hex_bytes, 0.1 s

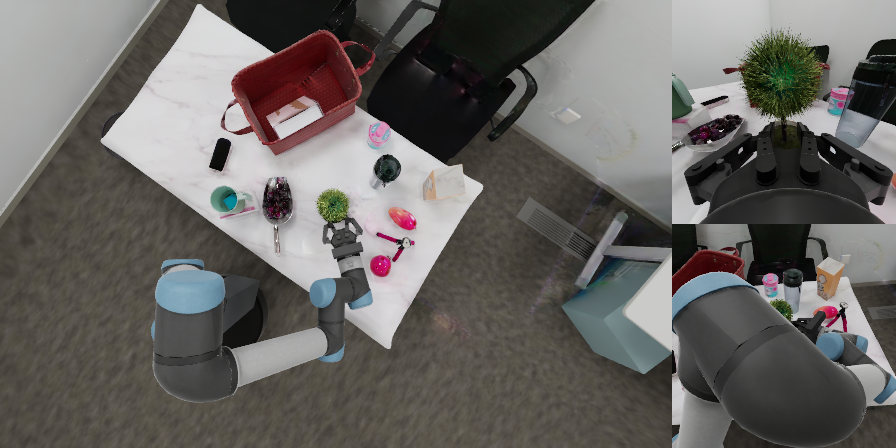R 8 1037 75, -25 31 92, 97 1 26, 36. Camera 1154, 1 100 4, 100 -1 0

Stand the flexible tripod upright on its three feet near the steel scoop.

7BE8396C77C97DA815946
